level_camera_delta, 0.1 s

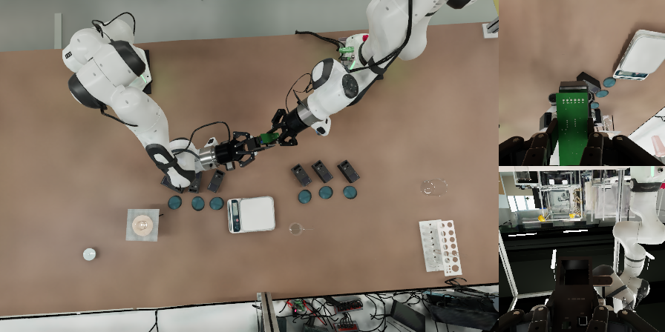R 43 1257 220, 93 -29 21, -22 0 97, 41. L 85 1210 235, -58 77 -27, 32 -10 -94, 35. Camera 1525, 0 99 11, 100 0 0

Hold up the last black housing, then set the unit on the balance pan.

R499501498500500501460 L497501499500500500465
